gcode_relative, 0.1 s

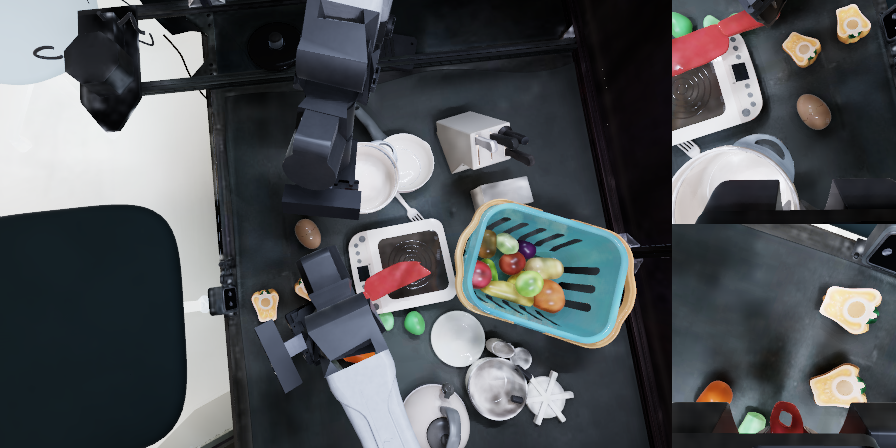R -125 -46 66, -27 -12 -95, -34 94 -3, 28. L -108 181 129, -9 -39 -92, -97 23 0, 7. Camera -119 31 704, 1 11 -99, 99 -14 0

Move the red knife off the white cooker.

T1 G91 G1 X0.0 Y0.0 Z0.0 A0.0 B0.0 C0.0 S22.4
T2 G91 G1 X0.0 Y0.0 Z0.0 A0.0 B0.0 C0.0 S2.1
